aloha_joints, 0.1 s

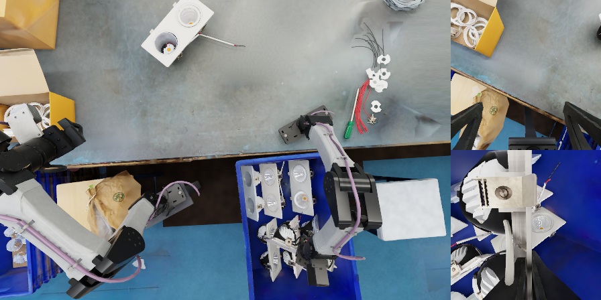R joints 150 133 83 -16 -6 -70, -444 -76 288, -40 12 -91, -58 73 36, 5. L joints 13 74 91 -79 7 10, 274 358 634, 47 -1 -88, 2 -100 2, 90. Camera -2 0 1179, 8 0 -100, -48 -88 -4
[0.225, 1.298, 1.591, -1.386, 0.114, 0.177, 1.00, 2.614, 2.325, 1.451, -0.272, -0.096, -1.218, 0.05]

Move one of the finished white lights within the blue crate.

[0.225, 1.298, 1.591, -1.386, 0.114, 0.177, 1.00, 2.579, 2.438, 1.677, -0.270, -0.200, -1.503, 0.00]
